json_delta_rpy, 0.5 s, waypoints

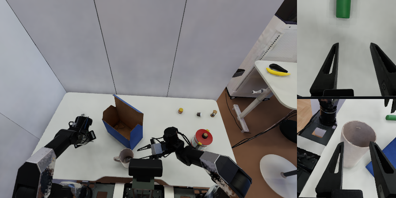R 161 25 156, -20 94 -27, 94 26 22, 36. L 248 333 77, 33 13 -94, 52 -85 7, 46. Camera -45 -3 853, 62 1 -78, 5 -100 3

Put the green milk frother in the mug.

{"right": {"position": {"x": -0.1, "y": 0.1, "z": -0.1}}, "left": {"position": {"x": 4.4, "y": 17.1, "z": -7.8}, "rotation": {"roll": 4.4, "pitch": -2.4, "yaw": -2.6}, "grip": 0.48}}
